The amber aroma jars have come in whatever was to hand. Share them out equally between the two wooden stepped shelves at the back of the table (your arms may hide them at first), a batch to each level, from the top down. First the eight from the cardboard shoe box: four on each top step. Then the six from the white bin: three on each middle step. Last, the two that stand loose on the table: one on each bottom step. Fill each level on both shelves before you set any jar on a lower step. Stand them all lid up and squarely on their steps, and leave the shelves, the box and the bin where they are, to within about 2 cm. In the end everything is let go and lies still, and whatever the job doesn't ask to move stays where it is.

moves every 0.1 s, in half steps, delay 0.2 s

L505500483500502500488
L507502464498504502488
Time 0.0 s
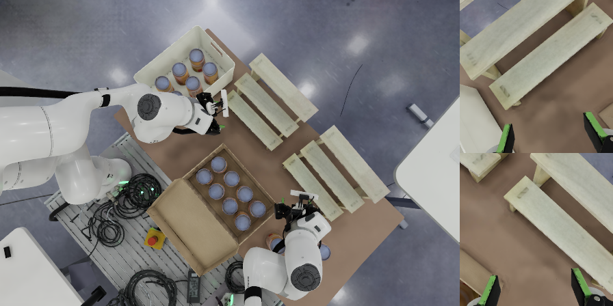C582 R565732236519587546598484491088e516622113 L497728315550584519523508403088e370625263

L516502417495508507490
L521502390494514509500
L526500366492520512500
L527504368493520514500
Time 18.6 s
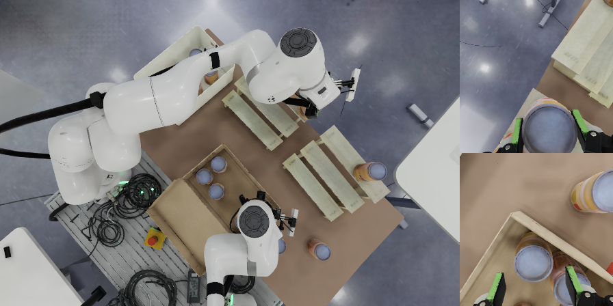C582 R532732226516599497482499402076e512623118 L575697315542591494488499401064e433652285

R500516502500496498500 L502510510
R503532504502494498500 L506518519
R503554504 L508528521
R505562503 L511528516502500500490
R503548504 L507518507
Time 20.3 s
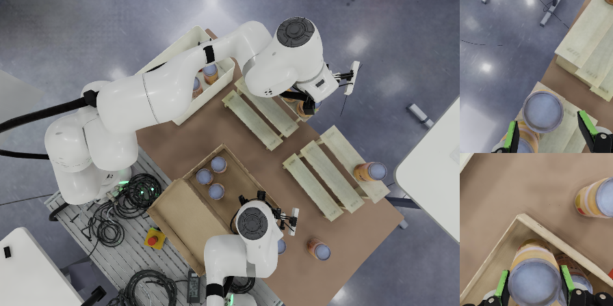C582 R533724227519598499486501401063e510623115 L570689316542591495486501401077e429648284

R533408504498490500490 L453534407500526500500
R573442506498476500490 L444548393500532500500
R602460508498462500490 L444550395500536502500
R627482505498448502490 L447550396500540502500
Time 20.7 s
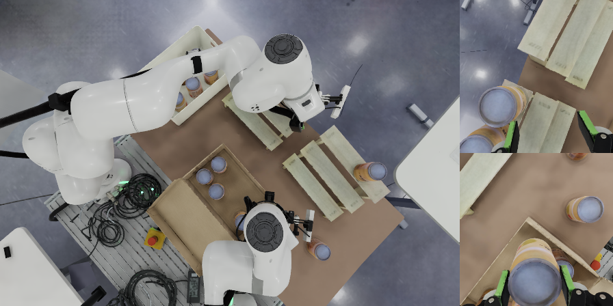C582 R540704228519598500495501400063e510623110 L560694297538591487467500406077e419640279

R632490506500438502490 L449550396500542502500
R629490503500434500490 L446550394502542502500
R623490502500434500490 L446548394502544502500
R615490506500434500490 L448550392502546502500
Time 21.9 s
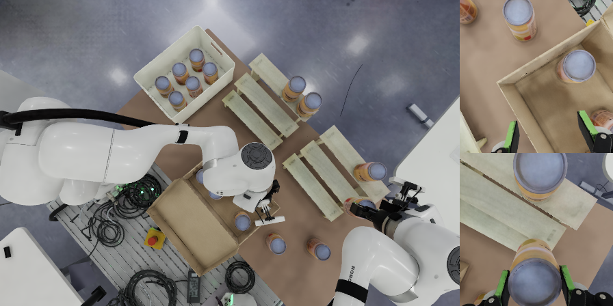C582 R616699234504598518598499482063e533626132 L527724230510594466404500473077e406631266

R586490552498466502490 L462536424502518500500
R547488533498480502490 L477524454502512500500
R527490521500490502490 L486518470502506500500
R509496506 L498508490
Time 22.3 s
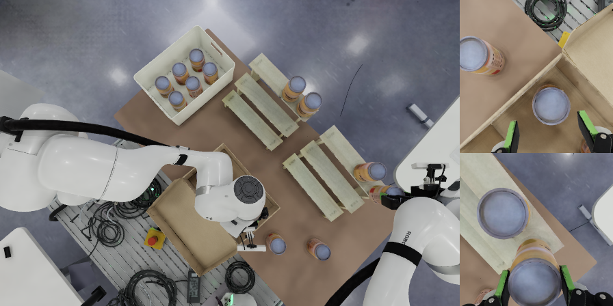C582 R634697244499598517600500509063e545633149 L518731214504594466401500488077e405631263

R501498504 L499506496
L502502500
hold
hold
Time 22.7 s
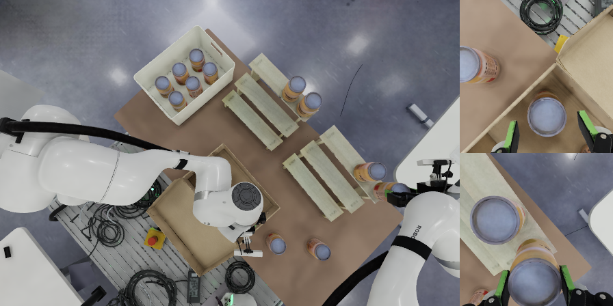C582 R635697245498598518599500511063e547635152 L518732213504594466401500488077e405631263

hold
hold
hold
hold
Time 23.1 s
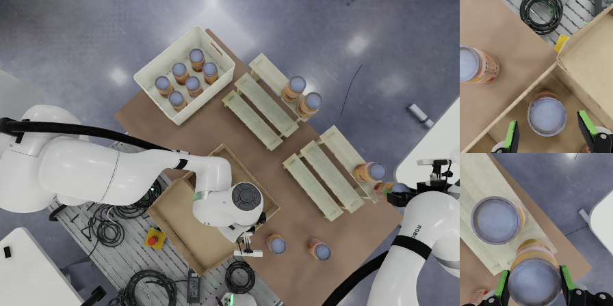C582 R635697245498598518599500511063e547635152 L518732213504594467401500488077e406631263

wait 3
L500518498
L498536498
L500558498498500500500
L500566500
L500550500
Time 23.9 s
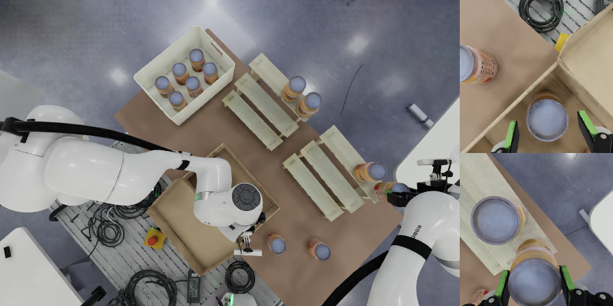C582 R635697245498598518599500511063e547635152 L518739213504594467401500488077e408632263

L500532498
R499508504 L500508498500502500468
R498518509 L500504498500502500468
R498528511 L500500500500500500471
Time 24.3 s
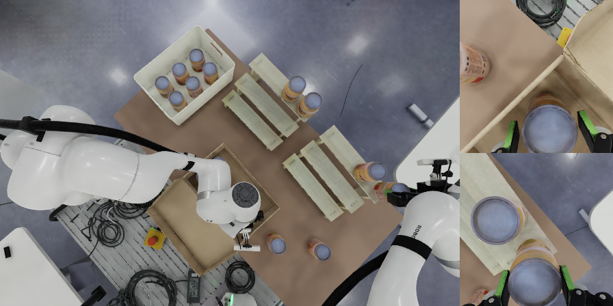C582 R635697245498598517599500511063e547636152 L518746212504594466401500488074e412634264

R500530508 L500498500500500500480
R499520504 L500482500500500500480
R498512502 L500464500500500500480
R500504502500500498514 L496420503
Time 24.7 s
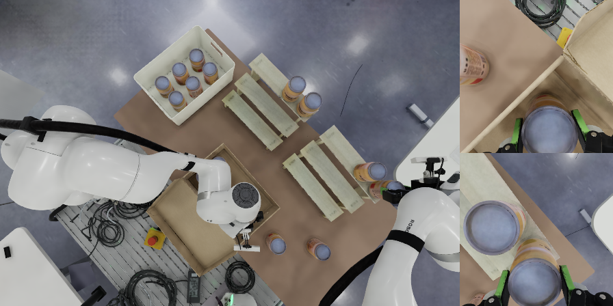C582 R635703247498598517599500511063e547636153 L518746212504594466401500489064e410633264

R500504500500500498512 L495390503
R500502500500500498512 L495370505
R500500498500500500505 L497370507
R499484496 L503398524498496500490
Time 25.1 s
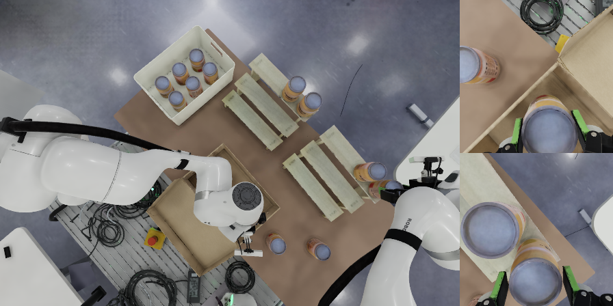C582 R635703247498598517599500511076e547636153 L518726213504594466401501488064e404631263

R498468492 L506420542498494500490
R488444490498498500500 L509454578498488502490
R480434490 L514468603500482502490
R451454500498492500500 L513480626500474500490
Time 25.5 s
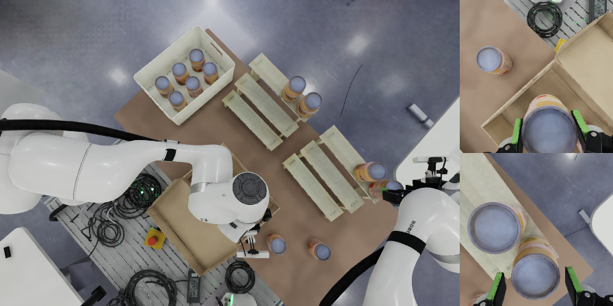C582 R634697246498598517599500511076e546635152 L520709222506594466401500483064e398628263

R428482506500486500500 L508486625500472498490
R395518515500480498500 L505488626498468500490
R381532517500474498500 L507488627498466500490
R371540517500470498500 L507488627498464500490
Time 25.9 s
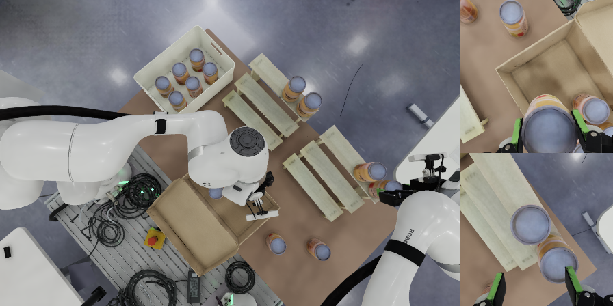C582 R620691248496599517598501520076e542632148 L522706249513594469408500462064e395628266

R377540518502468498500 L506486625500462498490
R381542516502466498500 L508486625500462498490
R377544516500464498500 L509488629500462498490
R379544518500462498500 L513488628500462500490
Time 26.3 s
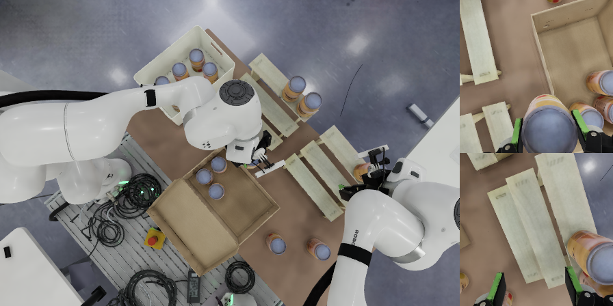C582 R593698253492598515590500543076e534627141 L524704277521594473422500437064e394628269

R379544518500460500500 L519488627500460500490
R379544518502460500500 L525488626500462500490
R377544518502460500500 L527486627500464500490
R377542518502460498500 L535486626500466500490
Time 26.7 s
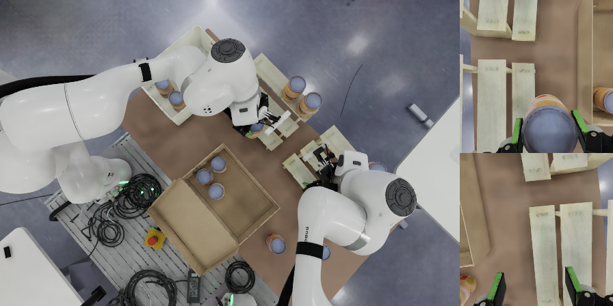C582 R567707257488599512574501568076e529626139 L528702304529594480444500417064e398629274

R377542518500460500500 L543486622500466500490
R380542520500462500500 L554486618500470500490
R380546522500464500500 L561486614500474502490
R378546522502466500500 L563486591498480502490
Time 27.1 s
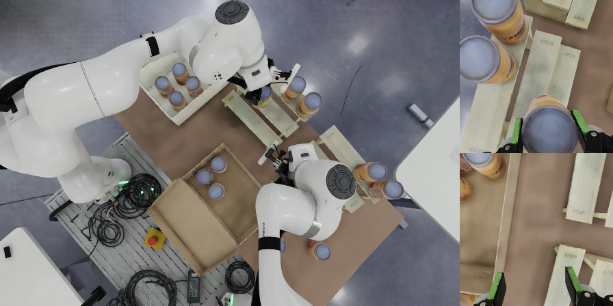C582 R541716261485599508551501586076e525626140 L536700331533594489466500406064e408635283

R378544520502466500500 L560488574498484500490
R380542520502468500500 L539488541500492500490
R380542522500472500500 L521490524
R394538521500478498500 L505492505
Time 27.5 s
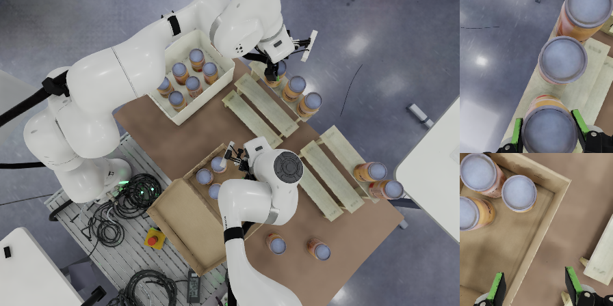C582 R514725265483598505527500596076e522628146 L548699347534594492478500402064e420644291

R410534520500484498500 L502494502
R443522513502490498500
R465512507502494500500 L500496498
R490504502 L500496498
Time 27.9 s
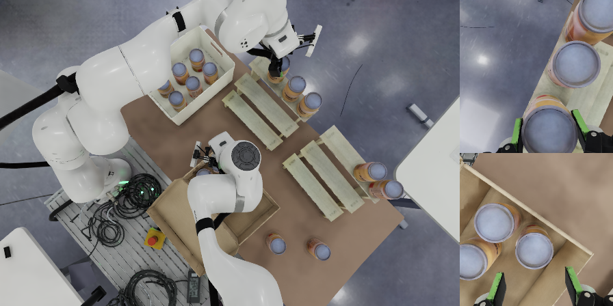C582 R495731269483598502515500599076e519630152 L548698348533594492478500402064e422647293

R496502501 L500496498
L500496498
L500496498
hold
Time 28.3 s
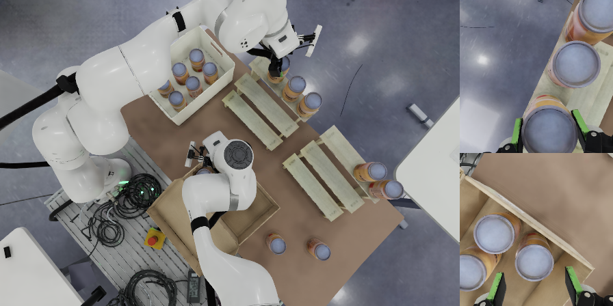C582 R494732269483598503514500599076e519631153 L548698348533594492478500402064e422647293

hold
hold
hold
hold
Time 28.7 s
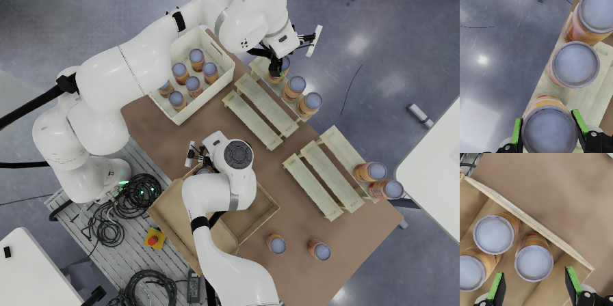C582 R494732269483598503514500599076e519631154 L548698348533594492478500403064e422646293

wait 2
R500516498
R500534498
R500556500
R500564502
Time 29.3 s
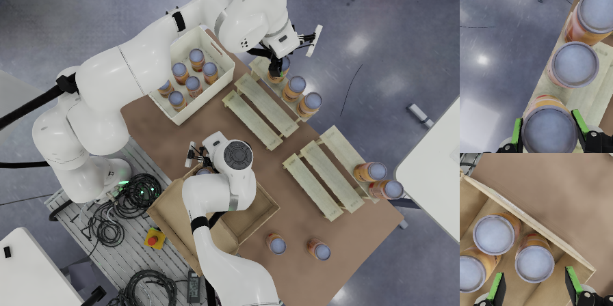C582 R493735269483598502514500599076e519631155 L548698348533594492478500403064e422646293

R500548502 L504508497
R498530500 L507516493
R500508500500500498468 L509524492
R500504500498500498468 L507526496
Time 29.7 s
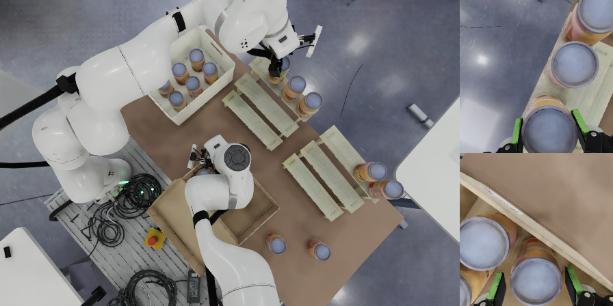C582 R493745269483598503514500599076e519633158 L549699347533594492478500403064e422646293

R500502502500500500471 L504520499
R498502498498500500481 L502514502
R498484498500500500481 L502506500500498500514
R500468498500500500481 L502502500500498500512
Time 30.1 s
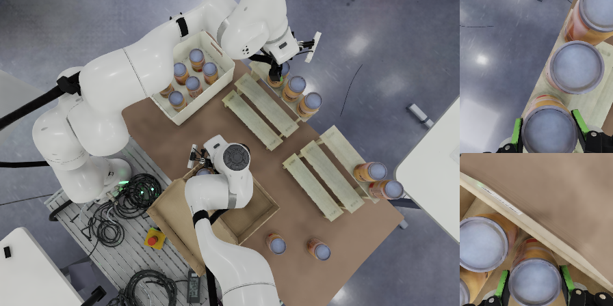C582 R494745269484599502514500599063e519633158 L549704346533594492478500403064e423646292

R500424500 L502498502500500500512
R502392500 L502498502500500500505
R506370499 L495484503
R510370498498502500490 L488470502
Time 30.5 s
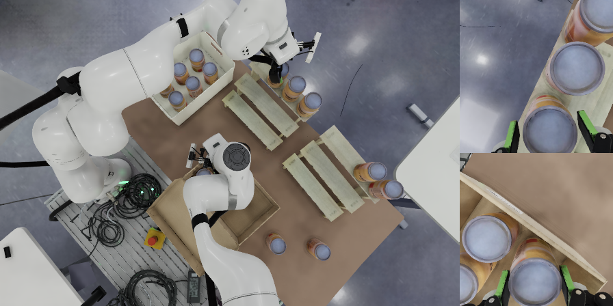C582 R494732269484599503514499599063e519631154 L549703346533594492478500402076e422646292

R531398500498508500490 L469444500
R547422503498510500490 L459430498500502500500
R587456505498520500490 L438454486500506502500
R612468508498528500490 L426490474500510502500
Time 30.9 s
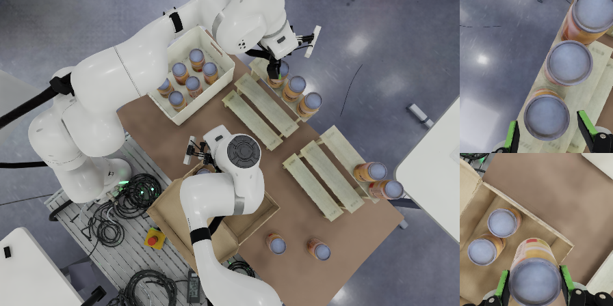C582 R500710270484599503518500598063e520628148 L545692346534594492478500402076e418642290

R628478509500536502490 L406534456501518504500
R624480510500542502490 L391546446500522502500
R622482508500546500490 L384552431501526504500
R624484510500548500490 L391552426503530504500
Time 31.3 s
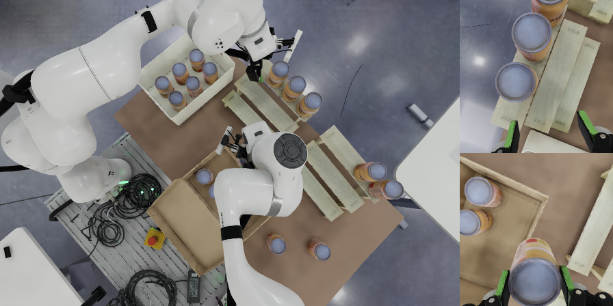C582 R526706272485599507544500590063e524628148 L526695338529595488466499406076e404633283

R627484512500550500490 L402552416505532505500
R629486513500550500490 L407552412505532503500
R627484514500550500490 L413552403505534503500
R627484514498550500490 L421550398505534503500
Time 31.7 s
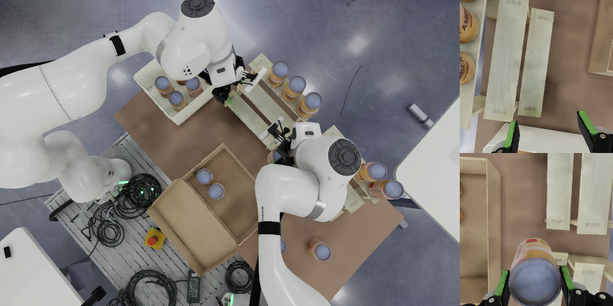C582 R553703273489599513574500568063e529629149 L504705321523596484445499416076e387627271

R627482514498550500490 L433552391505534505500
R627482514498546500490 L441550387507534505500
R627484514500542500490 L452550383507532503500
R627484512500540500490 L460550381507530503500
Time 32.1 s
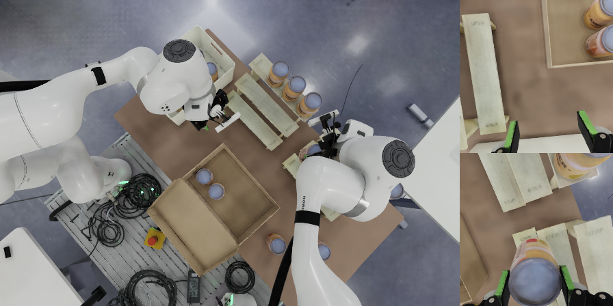C582 R580700276494599516593500537063e535634155 L489715298515597482425499433076e373626262

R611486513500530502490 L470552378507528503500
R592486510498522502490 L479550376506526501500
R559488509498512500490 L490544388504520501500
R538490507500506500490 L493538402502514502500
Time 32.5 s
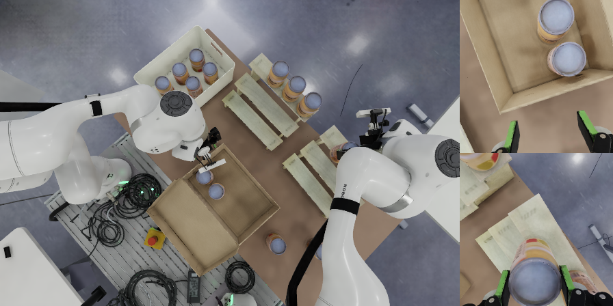C582 R605698277497599517599500513063e543640163 L482725272509598483413500451076e364626257

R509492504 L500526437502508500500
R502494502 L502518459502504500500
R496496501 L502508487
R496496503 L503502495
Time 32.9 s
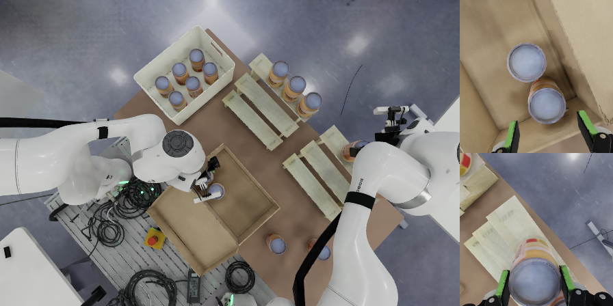C582 R610698278498599517599500511063e546644166 L481731257508598484409500458076e363627256

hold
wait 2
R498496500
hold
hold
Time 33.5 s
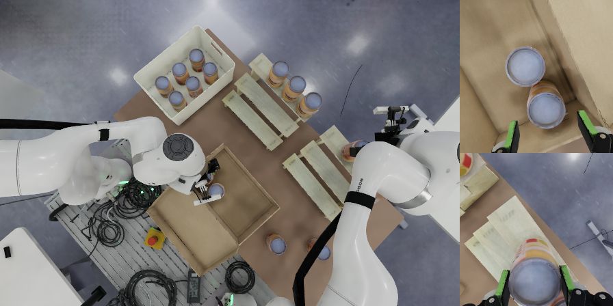C582 R609697278498599517599500511063e546644166 L481731256507598484409500458076e363627256

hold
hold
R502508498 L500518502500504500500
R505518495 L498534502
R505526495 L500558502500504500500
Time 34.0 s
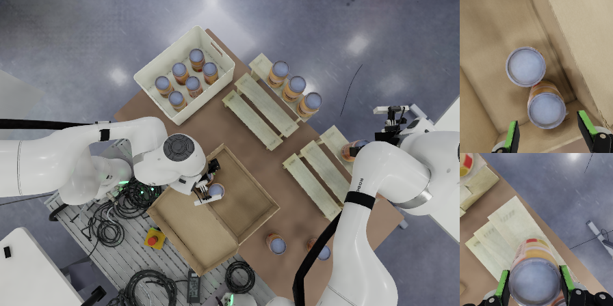C582 R609697278498599517599500511063e546644166 L481731256507598484409500459076e365626256

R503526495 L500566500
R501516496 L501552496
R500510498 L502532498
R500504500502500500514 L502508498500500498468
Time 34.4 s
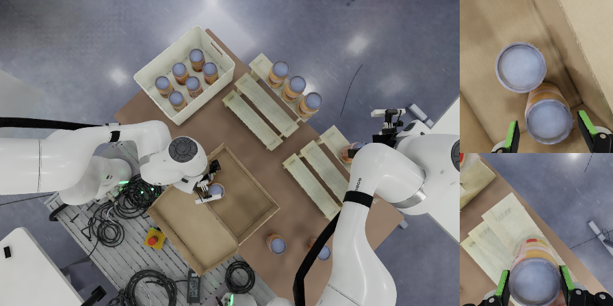C582 R611702277498599516599500511063e546644166 L481744257506599484408500460076e369626258

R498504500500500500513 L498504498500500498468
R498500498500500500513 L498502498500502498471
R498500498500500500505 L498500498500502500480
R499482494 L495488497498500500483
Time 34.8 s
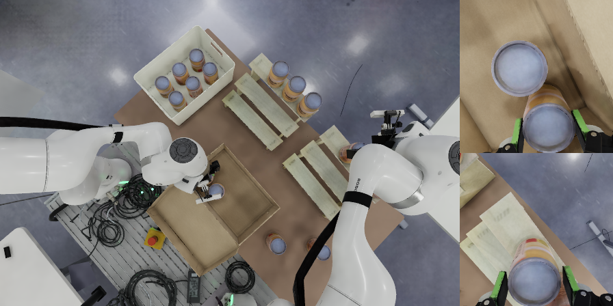C582 R610703277498599517599500511076e546643165 L481744257508599485408501460062e370626258

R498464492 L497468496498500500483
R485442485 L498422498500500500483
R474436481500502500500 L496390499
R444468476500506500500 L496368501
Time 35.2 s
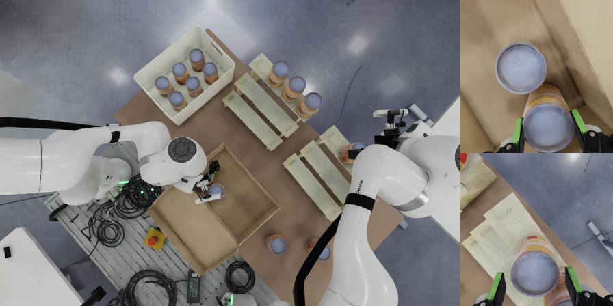C582 R610696276498598517599500511076e544641163 L481738257508598484408501461062e366626257

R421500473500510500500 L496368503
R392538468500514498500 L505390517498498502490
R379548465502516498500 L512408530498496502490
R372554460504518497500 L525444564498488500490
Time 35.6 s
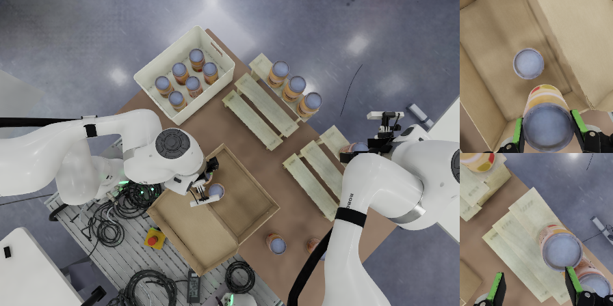C582 R594693272498598517600501503076e537634154 L481711258508599485408501460062e359627256

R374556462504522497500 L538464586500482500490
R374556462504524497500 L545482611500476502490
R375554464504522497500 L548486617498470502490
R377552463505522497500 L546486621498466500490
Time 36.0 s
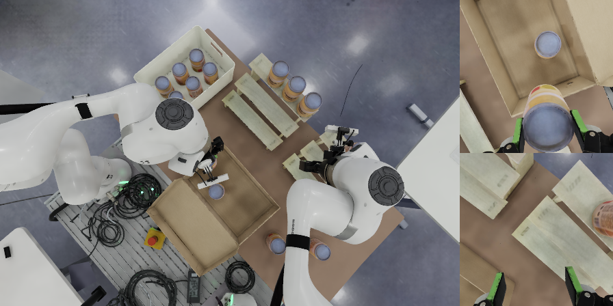C582 R567704264501598519599501488076e528626139 L488703275510599486415501448062e365626258

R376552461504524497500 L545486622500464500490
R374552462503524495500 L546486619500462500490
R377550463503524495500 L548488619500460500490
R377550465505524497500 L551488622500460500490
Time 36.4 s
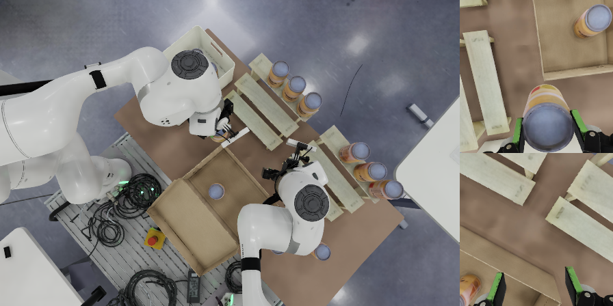C582 R541714257506598520596501471076e522623129 L498701301513598488432500427062e378626265

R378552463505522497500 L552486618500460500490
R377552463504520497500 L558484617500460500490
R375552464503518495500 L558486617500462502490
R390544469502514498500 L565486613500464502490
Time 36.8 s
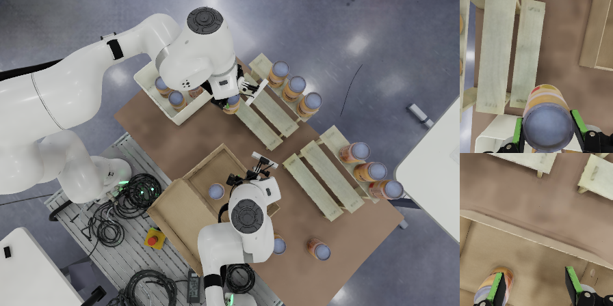C582 R514724250510597521589501455076e517622124 L509699327517598493458501409062e392628274

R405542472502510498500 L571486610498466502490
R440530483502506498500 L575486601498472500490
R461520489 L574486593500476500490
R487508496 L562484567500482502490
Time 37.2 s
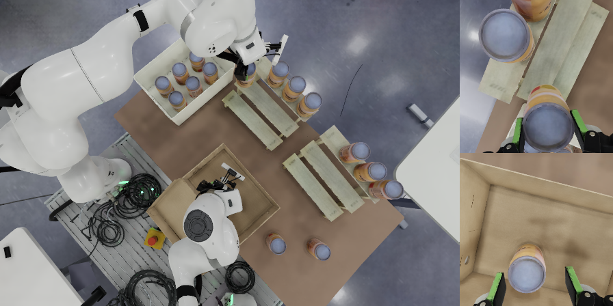C582 R494732244513597521585500448076e514623124 L523698350517598497482500402062e409637287

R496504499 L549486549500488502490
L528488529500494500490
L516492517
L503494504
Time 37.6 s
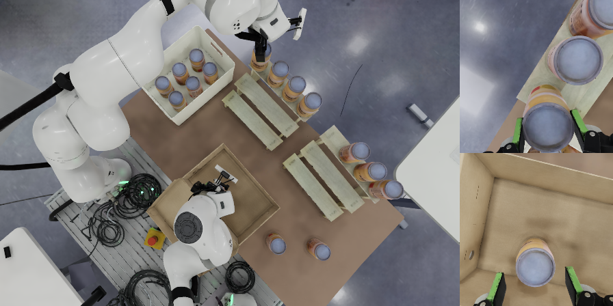C582 R492733244513597521585500448076e514623125 L534696362518598499492501400062e422648296

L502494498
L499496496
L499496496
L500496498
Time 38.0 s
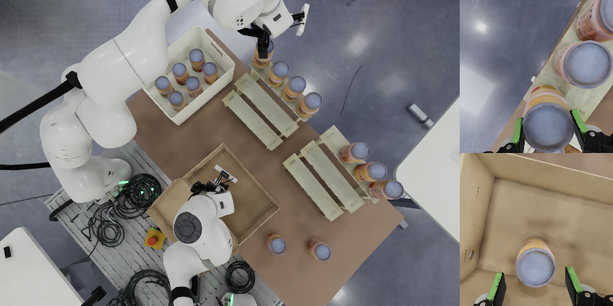C582 R492733244514597522585500448076e514623125 L534696363518598499492501400062e424650297

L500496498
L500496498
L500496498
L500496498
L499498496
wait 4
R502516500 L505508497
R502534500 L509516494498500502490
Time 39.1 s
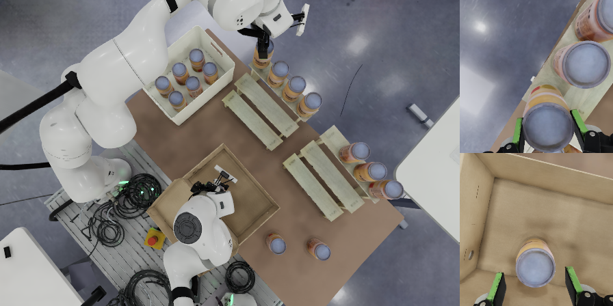C582 R492733244514597522585500448076e514623126 L534696363517598499492500400062e424650297

R500556500 L511524492
R498566502 L509524494
R498552502 L504516497
R499532504 L502510500
